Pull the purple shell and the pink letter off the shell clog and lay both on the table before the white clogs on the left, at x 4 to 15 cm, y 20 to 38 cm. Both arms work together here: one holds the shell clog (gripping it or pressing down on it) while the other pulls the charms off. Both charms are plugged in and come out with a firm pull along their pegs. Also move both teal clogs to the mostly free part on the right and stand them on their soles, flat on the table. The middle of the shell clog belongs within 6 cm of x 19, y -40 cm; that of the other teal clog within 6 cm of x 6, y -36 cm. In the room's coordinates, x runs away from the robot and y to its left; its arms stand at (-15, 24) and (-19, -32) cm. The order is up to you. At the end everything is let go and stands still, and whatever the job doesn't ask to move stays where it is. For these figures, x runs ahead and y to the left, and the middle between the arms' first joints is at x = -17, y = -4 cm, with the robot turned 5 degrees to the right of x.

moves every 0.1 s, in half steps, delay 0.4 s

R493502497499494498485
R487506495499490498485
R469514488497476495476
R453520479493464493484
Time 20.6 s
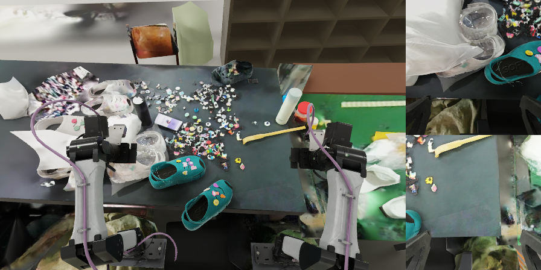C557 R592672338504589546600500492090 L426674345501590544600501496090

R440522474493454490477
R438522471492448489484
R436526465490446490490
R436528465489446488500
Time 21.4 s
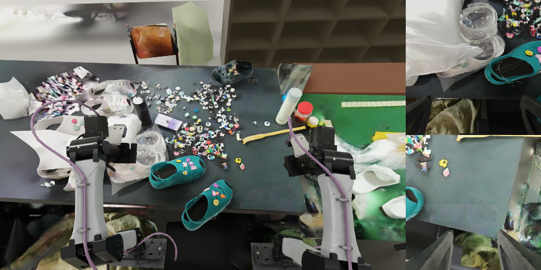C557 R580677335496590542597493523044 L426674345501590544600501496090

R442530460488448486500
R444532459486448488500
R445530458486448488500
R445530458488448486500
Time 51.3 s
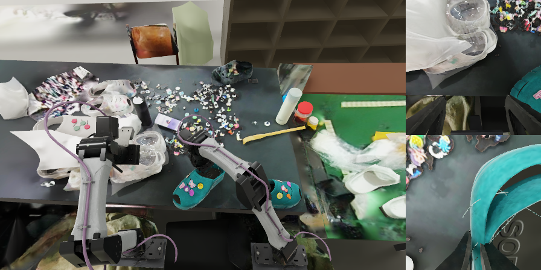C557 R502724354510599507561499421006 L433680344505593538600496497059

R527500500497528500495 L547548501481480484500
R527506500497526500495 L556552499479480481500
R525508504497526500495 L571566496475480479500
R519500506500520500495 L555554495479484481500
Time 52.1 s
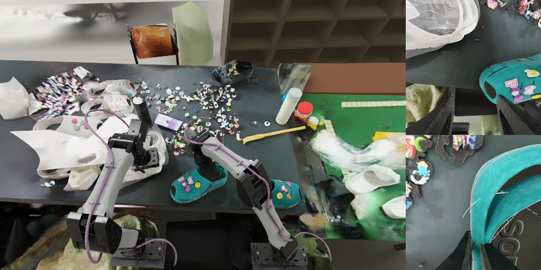C557 R506728354513599503536498407006 L450698343514597518597483515042

R512508504500506503495 L554548493480484482500
R511506505500506503495 L554544493484486484500
R509506506 L556550489482488486500
R509500506 L546544489482488488500
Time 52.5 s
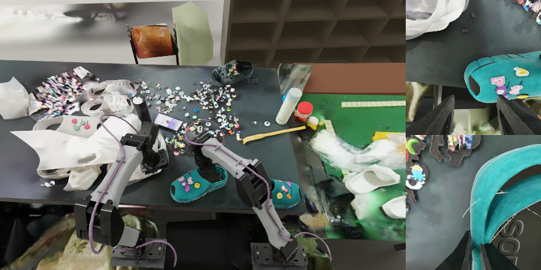C557 R507732354514599503532498405006 L458706343521597510595477523042

R509498506 L536536492486490490500
R512498504 L531530492490492493500
R512498504 L529530489491494494500
R512500504 L525528487492496496500
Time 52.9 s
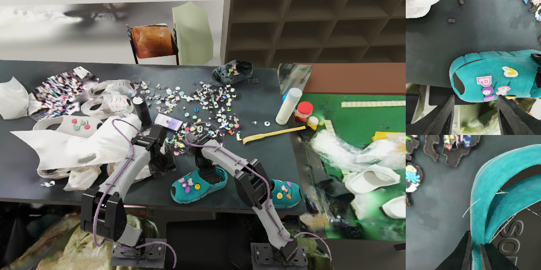C557 R507735354513599503532499405006 L466712343526596505592473529042

R512500504 L521526488490496497500
R512500504 L518522487490498497500
R512500504 L518522487490498497500
R512500504 L517524486492498499500
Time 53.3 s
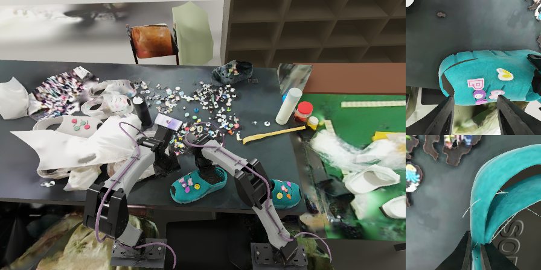C557 R507735354513599503532499405006 L470716343529596504590472532042

R512500504 L516524484492498499500
R512500504 L512520486492498499500
R512500504 L508516487492498499500
R512500504 L504514488492498499500
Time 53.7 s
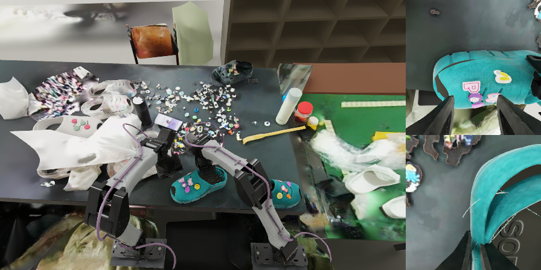C557 R507735354513599503532499405006 L472718343529596504590471533042

R511500502 L504514485490500500500
R512500504 L504514485490500500500
R512500504 L504512485490500500500
R512500504 L504512485492500499500
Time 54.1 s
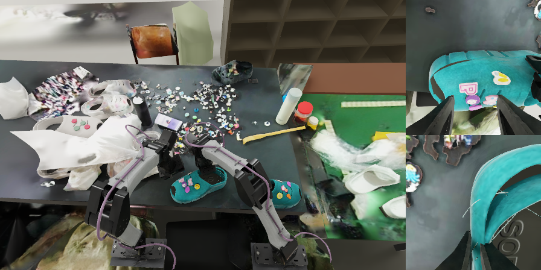C557 R507735354513599503532499405006 L473719343530595505590470533042

R512500504 L504510485492500499500
R512500504 L504510485492500499500
R512500504 L503510483492500499500
R512500504 L503510483492500499500
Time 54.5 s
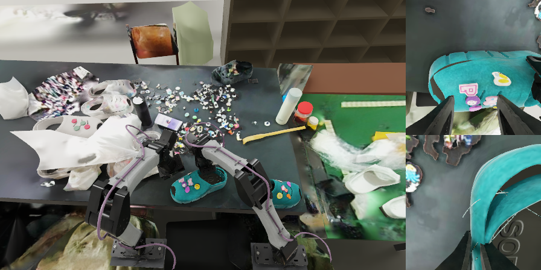C557 R507735354513599503532499405006 L474719343530595505590471533042

R512500504 L503510483492500499500
R512500504 L503510483492500499500
R512500504 L504510485492500499500
R512500504 L502508486493500500500
R512500504 L503506490493500500500
R512500504 L501506492494500502500
R512500504 L501506492
R512500504 L501504492
R512500504 L500504493
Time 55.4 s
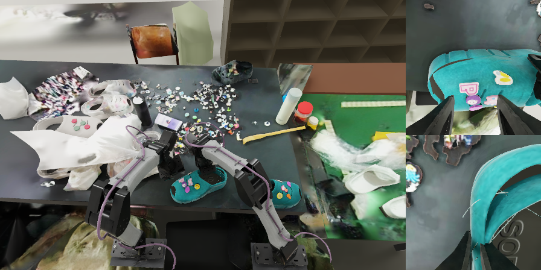C557 R507735354513599503532499405006 L474720343530595503589471534042

R512500504 L500504493
R512500504 L498502494
R512500504 L499502496
R512500504 L499502496
R508500501 L500506493
R506500501 L501512492497498500500
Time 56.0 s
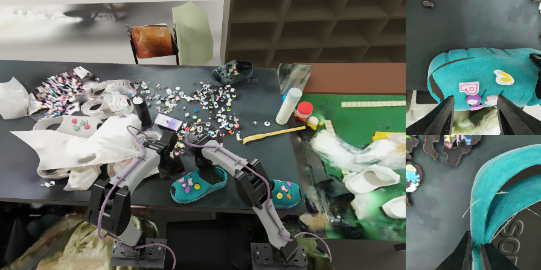C557 R507735354513599503532499405006 L474720342530595502590471534042

R506500501 L502522486496496501500
R506500501 L504530482497496500500
R506500501 L505520489
R506500501 L507518495500496497500
R506500501 L508512501
R506500501 L509514499
R506500501 L509514496
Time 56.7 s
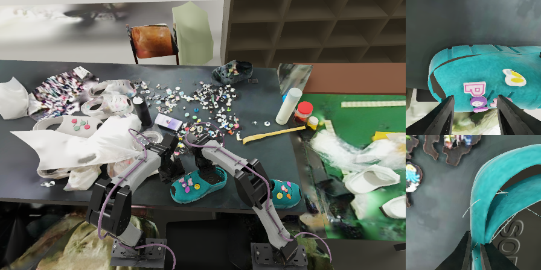C557 R507735354513599503532499405006 L474724339529596500589473536042

R506500501 L509514499
R506500501 L508512501
R506500501 L508510501
R506500501 L507510500
